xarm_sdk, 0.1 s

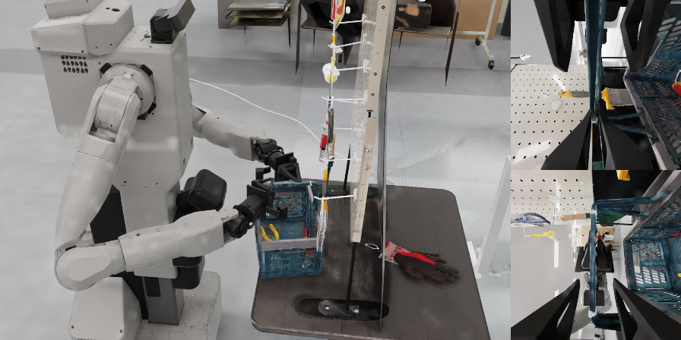R 418 -103 252, 44 90 0, 0 0 -100, 52. L 497 -72 256, 55 -84 -1, -1 1 -100, 12. Camera 523 -1534 1299, -9 82 -56, 99 11 0
right.set_servo_cartesian([417.6, -102.6, 252.1, -89.8, -0.1, -26.1])
right.set_gripper_position(487)
left.set_servo_cartesian([496.8, -71.6, 256.4, -90.5, -0.2, -146.9])
left.set_gripper_position(110)

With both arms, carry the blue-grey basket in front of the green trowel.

right.set_servo_cartesian([424.9, -96.6, 254.3, -90.0, -0.5, -26.2])
right.set_gripper_position(351)
left.set_servo_cartesian([496.9, -71.5, 256.5, -90.4, -0.2, -146.9])
left.set_gripper_position(0)
